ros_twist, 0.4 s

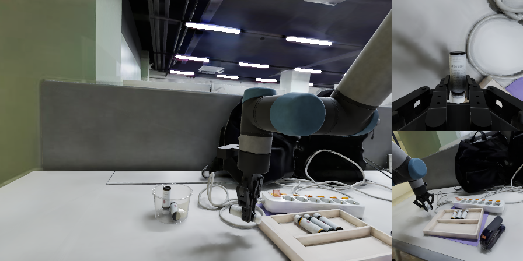R 463 147 68, -1 0 -100, 69 -72 -1, 22. Camera 33 383 312, 97 -20 -10, -19 -98 6

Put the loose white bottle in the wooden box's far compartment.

twist: {linear: {x: 0.001, y: 0.000, z: -0.001}, angular: {x: 0.00, y: 0.00, z: 0.00}}
gripper: {position: 0.000}
